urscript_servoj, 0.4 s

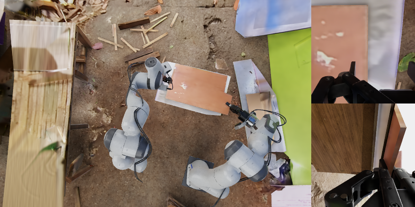R joints -12 30 -21 -125 85 87 -65, 534 -302 376, 41 90 -17, 7 15 99, 7. L joints -12 9 10 -118 -18 122 8, 557 186 426, -7 -22 -97, 1 97 -23, 80. Camera 287 88 1794, 7 8 -99, 28 -96 -6
servoj([-0.2098, 0.5172, -0.3752, -2.1829, 1.4756, 1.5248, -1.1427]) # right
rq_move(235) # right
servoj([-0.2116, 0.1629, 0.1700, -2.0513, -0.3186, 2.1365, 0.1328]) # left
rq_move(21) # left

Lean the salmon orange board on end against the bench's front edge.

servoj([-0.1486, 0.2987, -0.3871, -2.2522, 1.4090, 1.6554, -1.0311]) # right
rq_move(254) # right
servoj([-0.1647, -0.0894, 0.1829, -2.1696, -0.3017, 2.0310, 0.4261]) # left
rq_move(124) # left
